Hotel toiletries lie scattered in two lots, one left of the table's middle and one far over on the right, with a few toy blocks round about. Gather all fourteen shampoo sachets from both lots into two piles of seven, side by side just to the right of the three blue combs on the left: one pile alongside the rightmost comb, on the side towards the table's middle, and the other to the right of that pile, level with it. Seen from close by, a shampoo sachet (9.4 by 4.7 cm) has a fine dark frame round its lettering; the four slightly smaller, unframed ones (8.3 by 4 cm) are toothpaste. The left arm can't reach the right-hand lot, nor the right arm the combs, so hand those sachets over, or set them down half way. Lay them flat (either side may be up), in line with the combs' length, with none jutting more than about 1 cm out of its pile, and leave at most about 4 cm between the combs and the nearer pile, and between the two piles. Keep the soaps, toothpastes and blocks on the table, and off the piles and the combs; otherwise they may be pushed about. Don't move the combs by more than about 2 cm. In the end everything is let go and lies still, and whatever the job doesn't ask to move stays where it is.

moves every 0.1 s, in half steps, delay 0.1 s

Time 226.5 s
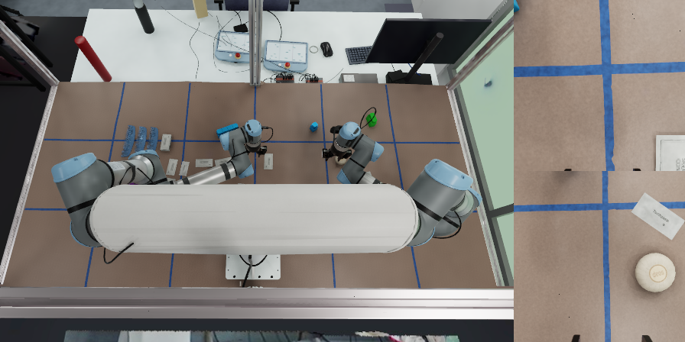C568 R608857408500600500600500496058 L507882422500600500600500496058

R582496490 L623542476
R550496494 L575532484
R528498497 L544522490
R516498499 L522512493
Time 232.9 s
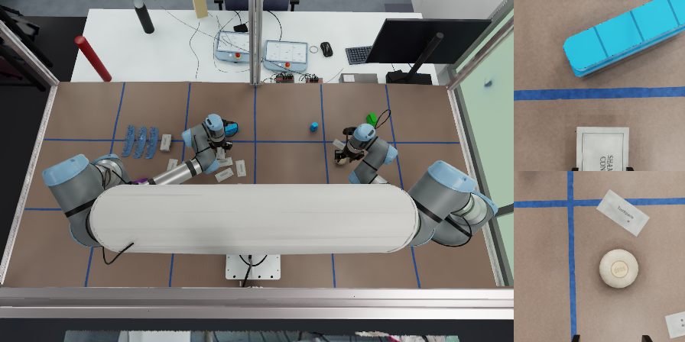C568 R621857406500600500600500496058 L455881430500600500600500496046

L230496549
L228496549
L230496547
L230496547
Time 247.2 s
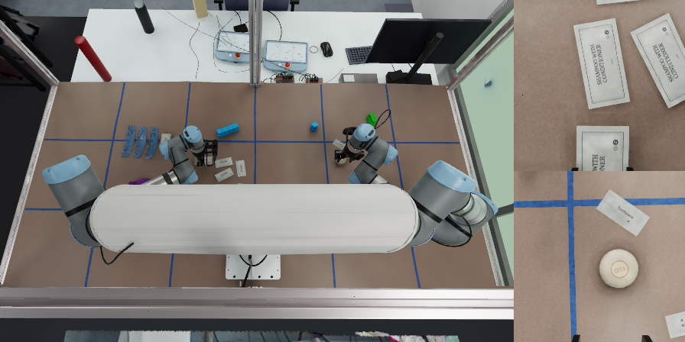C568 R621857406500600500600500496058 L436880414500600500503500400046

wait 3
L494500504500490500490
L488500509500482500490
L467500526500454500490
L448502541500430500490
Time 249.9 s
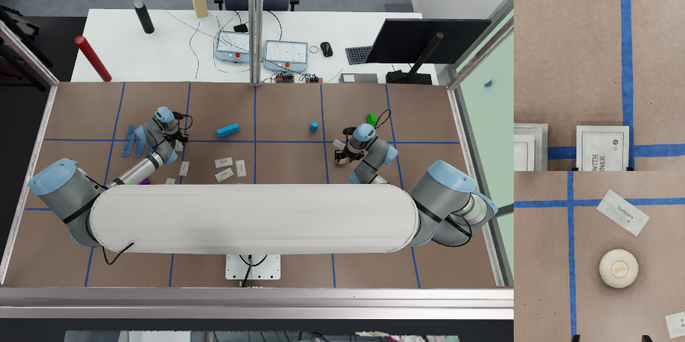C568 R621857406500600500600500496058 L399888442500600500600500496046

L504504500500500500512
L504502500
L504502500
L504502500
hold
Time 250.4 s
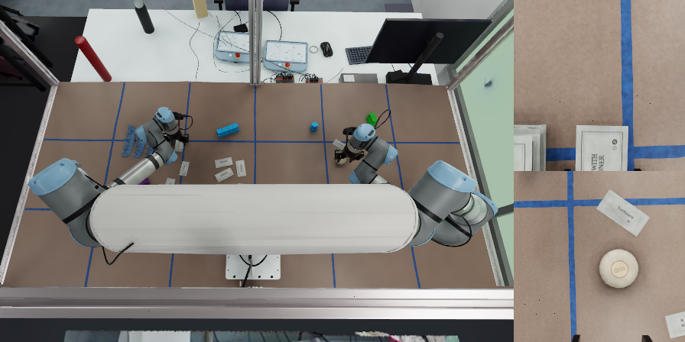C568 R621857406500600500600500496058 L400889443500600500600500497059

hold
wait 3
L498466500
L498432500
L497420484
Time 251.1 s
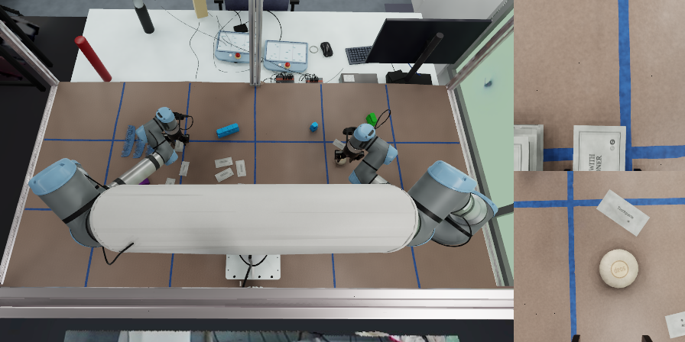C568 R621857406500600500600500496058 L400888442500600500600500496059

L491418470500502500500
L484440413500506500500
L475460359500508500500
L469476307500512500500
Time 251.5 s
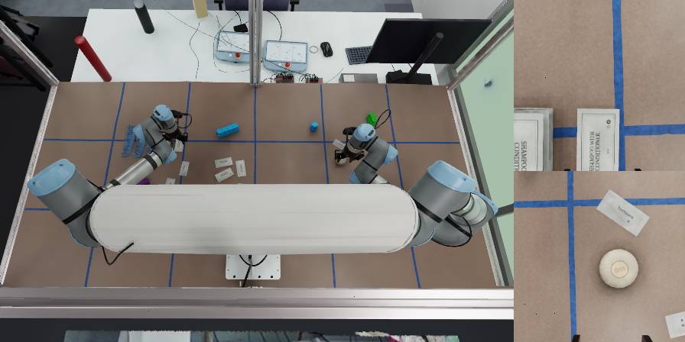C568 R621857406500600500600500496058 L400879438500600500600500495059

L465490269500514500500
L462504250500514500500
L461514240500514500500
L464532257500514500500
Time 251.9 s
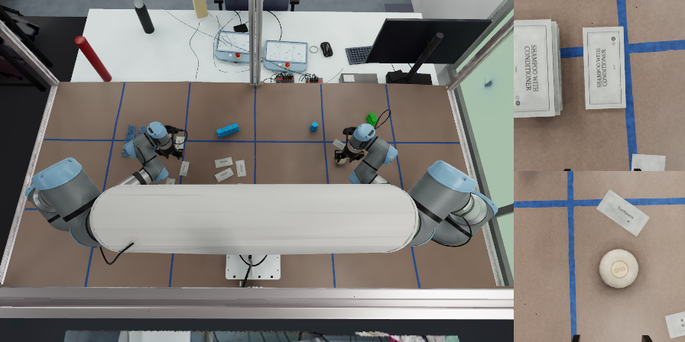C568 R621857406500600500600500496058 L396878413500600500600500490059

L467546279500512500500
L476550333500510500500
L482548381
L488534426
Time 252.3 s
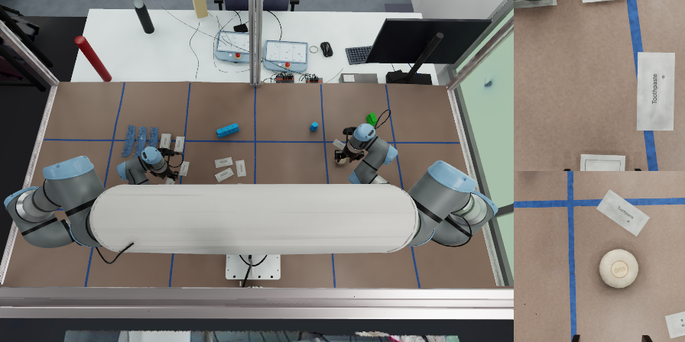C568 R621857406500600500600500496058 L392884387500600500599500485059

L492522458
L495512478
L496506490
L496502494
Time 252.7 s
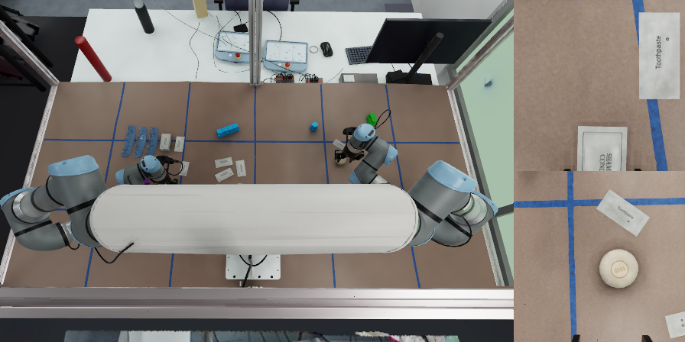C568 R621857406500600500600500496058 L391887380500600500599500483059

L496502498
L496502498
hold
hold
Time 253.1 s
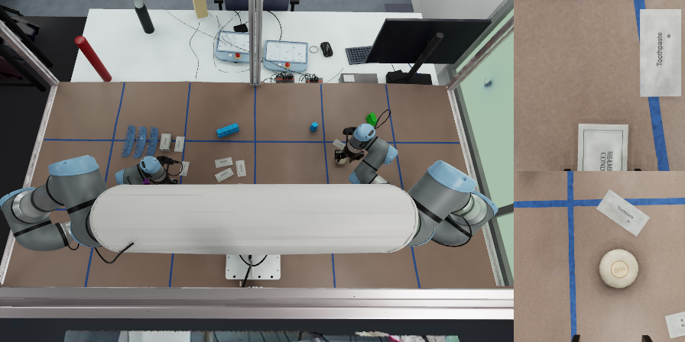C568 R621857406500600500600500496058 L391887379500600500599500483059

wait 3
L502506500
L502514500500502500500
L504514500
L504512500
L506506500
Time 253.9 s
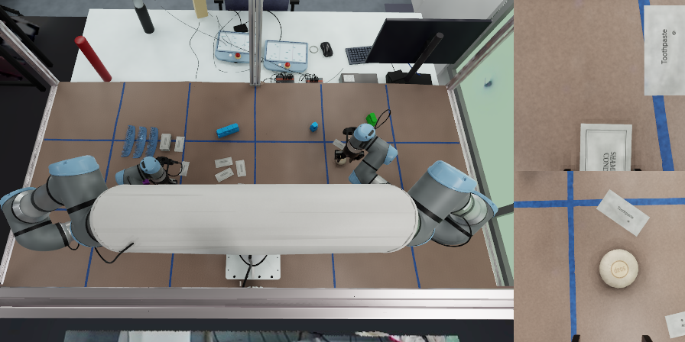C568 R621857406500600500600500496058 L391888379500600500599500483059

L504504500
L504500500500502500480
L504500502500502500480
L504498502500502500474
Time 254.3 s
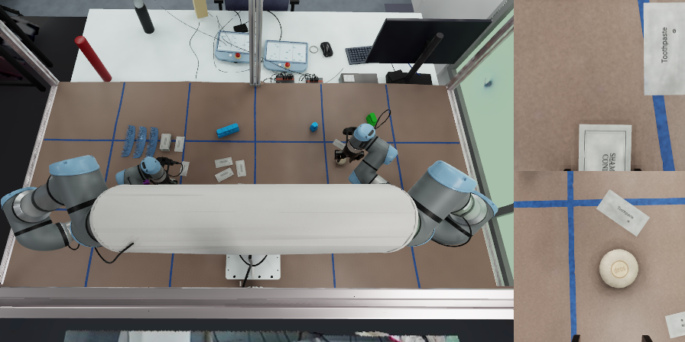C568 R621857406500600500600500496058 L391889379500600500599500483059

L502498502500500500474
L502486500500500500479
L500472500500500500482
L500450500500500500478
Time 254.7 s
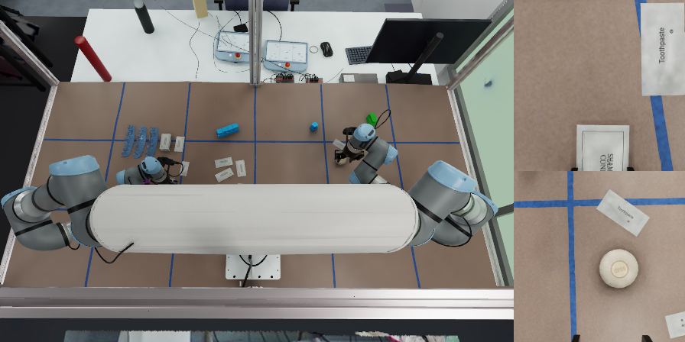C568 R621857406500600500600500496058 L391889379500600500598500482046

L498434500500500500478
L496444500500498500478
L496458500
L496474500
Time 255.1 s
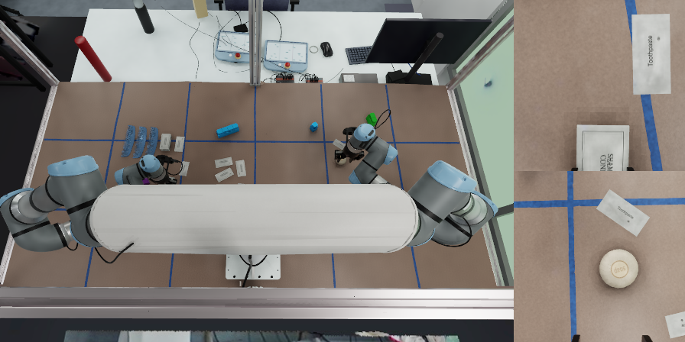C568 R621857406500600500600500496058 L392883379500600500598500482046

L496486500
L496492500
L496496500
hold
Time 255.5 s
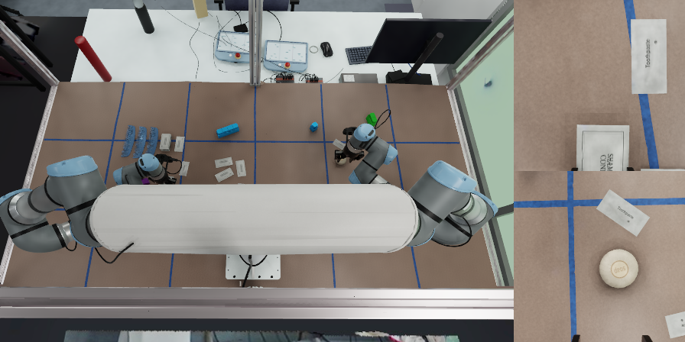C568 R621857406500600500600500496058 L391880379500600500598500483046

hold
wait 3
L503494514
L505486530
L514482587500494500490
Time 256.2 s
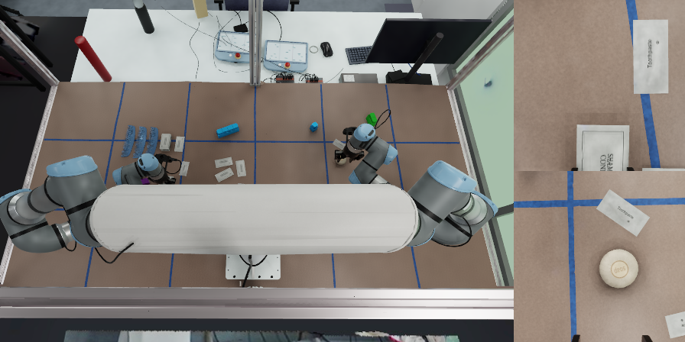C568 R621857406500600500600500496058 L391880380500600500599500483046

L523482641500492500490
L529486693500488500490
L533490729500486500490
L536492751500484500490
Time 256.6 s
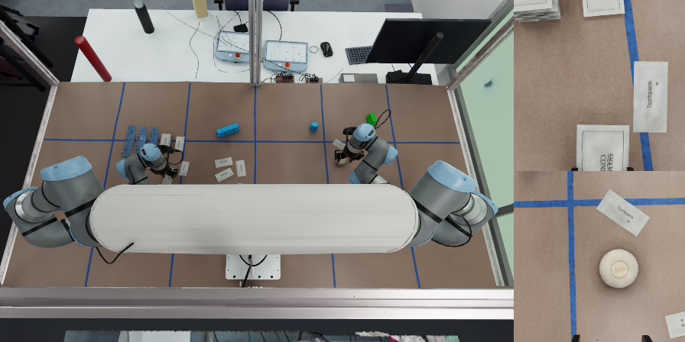C568 R621857406500600500600500496058 L393878394500600500599500486046

L537496763500484500490
L536504745500484500490
L533514725500486500490
L526526671500490500490
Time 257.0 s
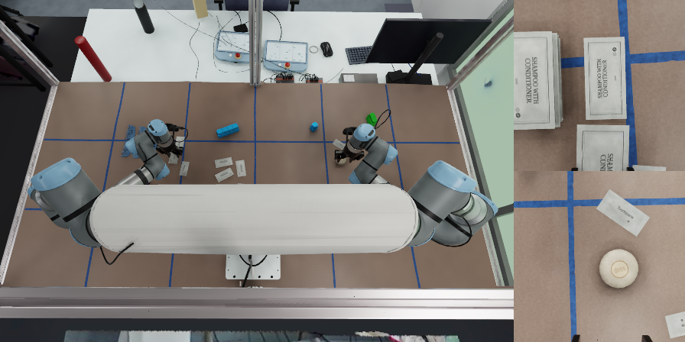C568 R621857406500600500600500496058 L397879423500600500600500492046

L518536623500494500490
L514540575
L508544542
L505540522
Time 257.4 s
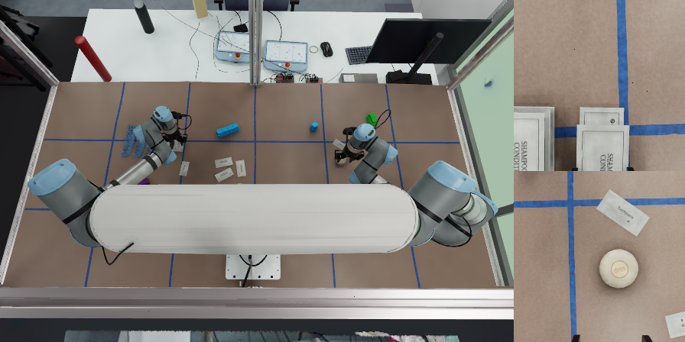C568 R621857406500600500600500496058 L399883440500600499600500496046

L505534512
L506526504500500498514
L506516502500500498512
L506510500500500500512
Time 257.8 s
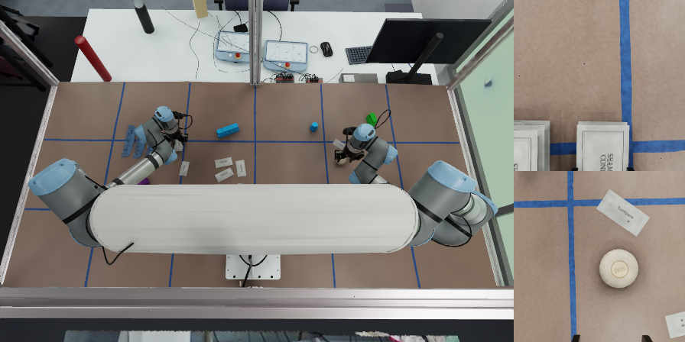C568 R621857406500600500600500496058 L399887442500600500600500496046

L506504500500500500512
L506502500500500500511
L504502500
hold
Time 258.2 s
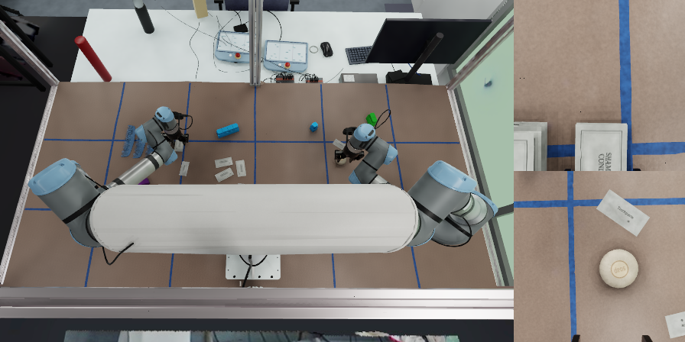C568 R621857406500600500600500496058 L400888442500600500600500496058

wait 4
L500478500
L500456500
L501448486500490500500
L499446472500480500500
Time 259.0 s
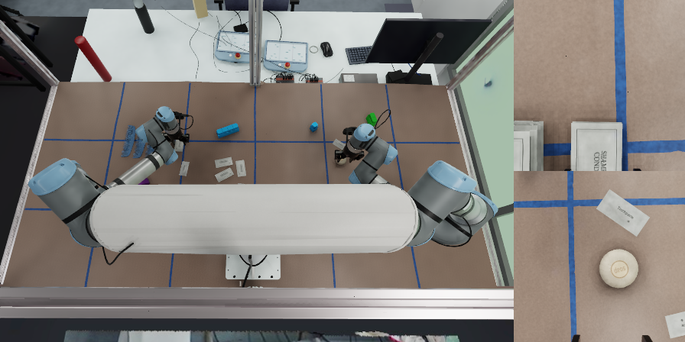C568 R621857406500600500600500496058 L401886442500600500600500496058

L508460418500448500500
L518474367500420500500
L527486316500396500500
L534494282500378500500
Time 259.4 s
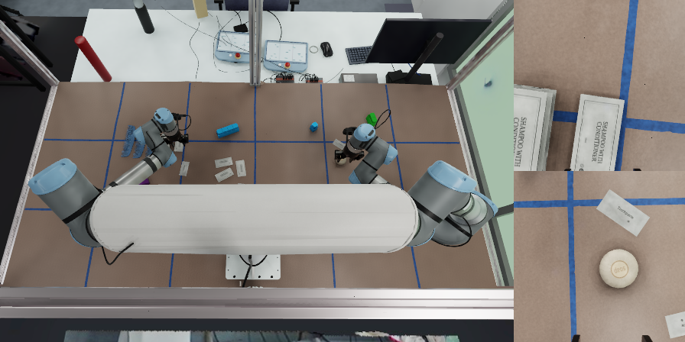C568 R621857406500600500600500496058 L402881434500600500599500514058

L537496262500370500500
L538496252500364500500
L540498248500362500500
L540500244500360500500
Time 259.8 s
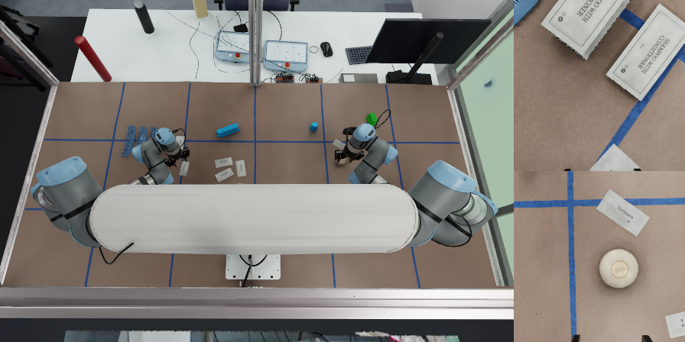C568 R621857406500600500600500496058 L406881407500600500579500561058

L537516260500372500500
L535530278500382500500
L526536327500410500500
L518540375500438500500
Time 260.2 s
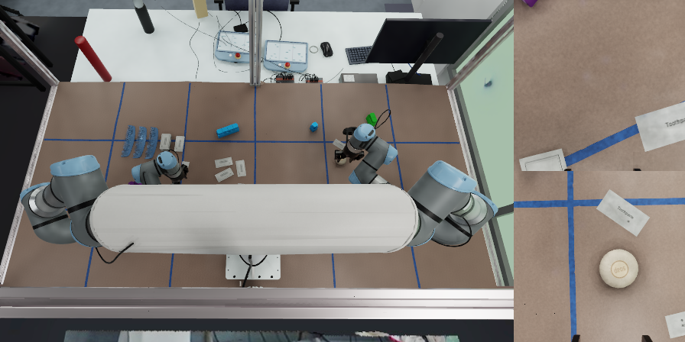C568 R621857406500600500600500496058 L411883380500600500539500592058

L510528423500464500500
L504520458500482500500
L501510478500492500500
L500504490
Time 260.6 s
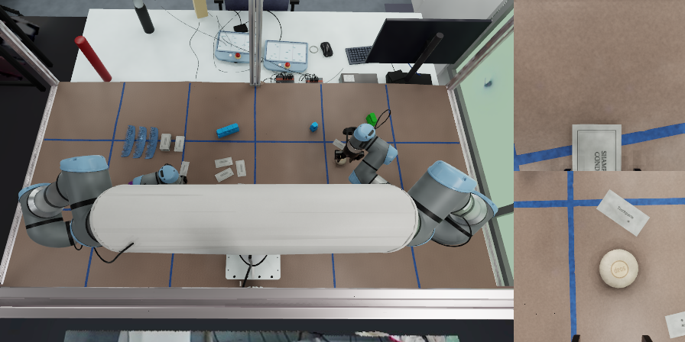C568 R621857406500600500600500496058 L413887368500600500519500598058

L500502494
hold
hold
hold
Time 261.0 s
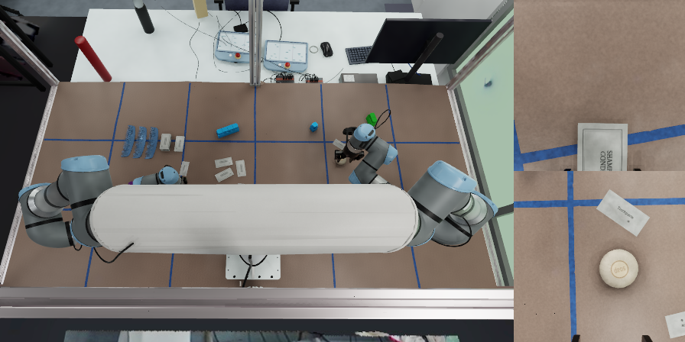C568 R621857406500600500600500496058 L413887367500600500518500598058

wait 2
L500506502
L500514502
L500514502
L500514502
L502510502
L502506502
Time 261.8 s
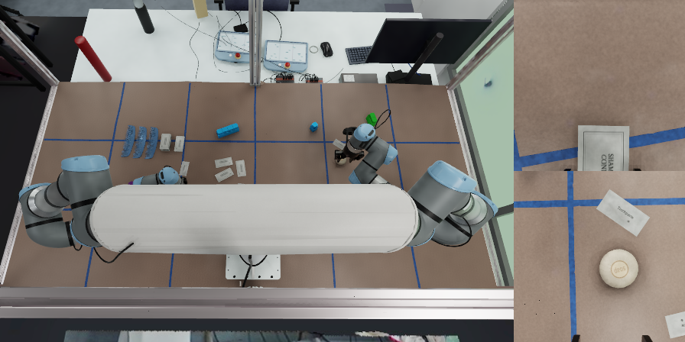C568 R621857406500600500600500496058 L413888367500600500519500598058

L502504502500502500480
L502502500500502500480
L502500500500502500474
L500500500500500500474
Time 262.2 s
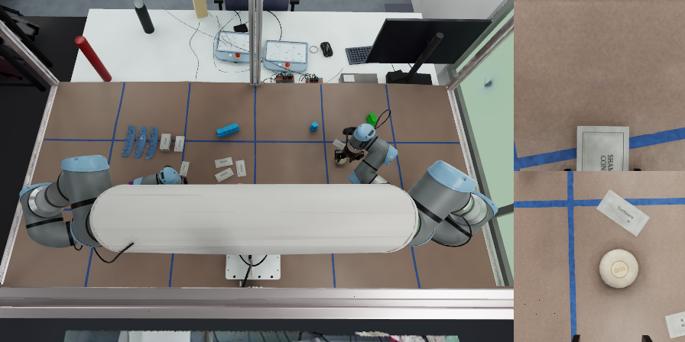C568 R621857406500600500600500496058 L413889367500600500519500598053

L500486500500500500480
L500472500500500500482
L500452500500500500478
L498432500500500500479
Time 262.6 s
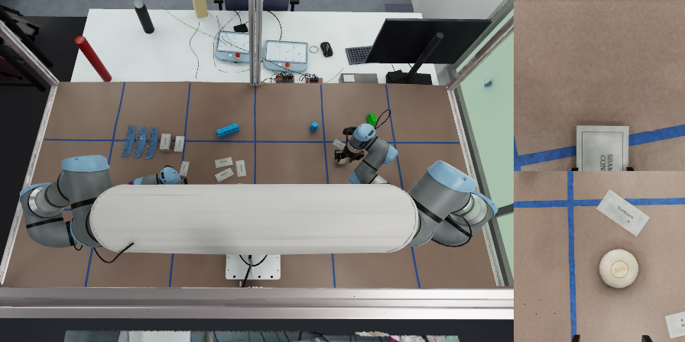C568 R621857406500600500600500496058 L413888367500600500519500598046

L496442500500500500479
L496456500
L496474500
L496486500
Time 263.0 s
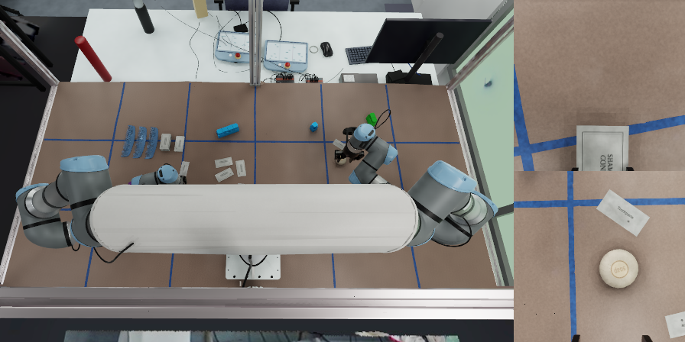C568 R621857406500600500600500496058 L413882367500600500520500598046

L496492500
L496496500
hold
hold
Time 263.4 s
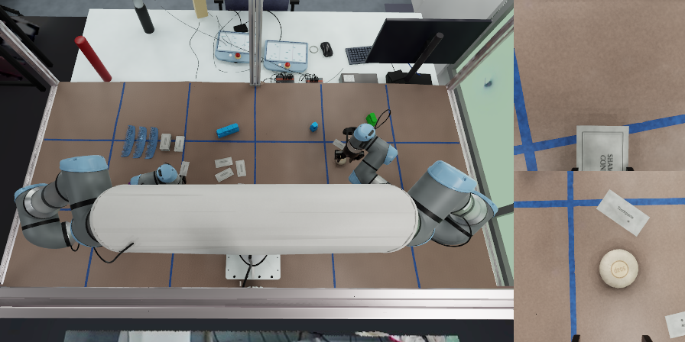C568 R621857406500600500600500496058 L413880367500600500520500598046

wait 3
L499502514500508500490
L495502528500518500490
L488502585500550500490
L480500635500578500490
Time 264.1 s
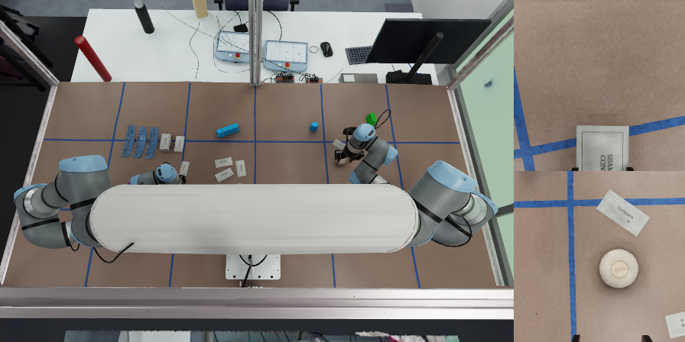C568 R621857406500600500600500496058 L412880369500600500522500597046

L471500684500604500490
L464498718500622500490
L461498740500630500490
L460496750500636500490
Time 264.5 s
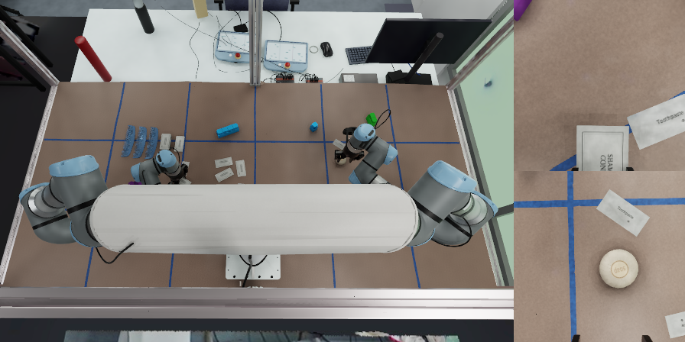C568 R621857406500600500600500496058 L409881388500600500557500582046

L458496758500638500490
L457496762500640500490
L460502746500630500490
L463506728500620500490
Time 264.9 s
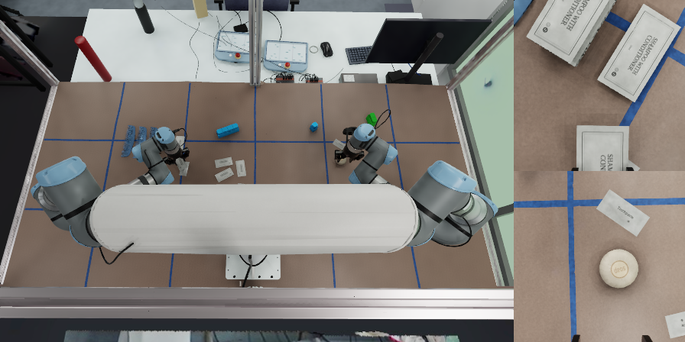C568 R621857406500600500600500496058 L404881416500600500591500541046

L471514678500590500490
L480518627500560498490
L490522577500534498490
L496526542500518498490
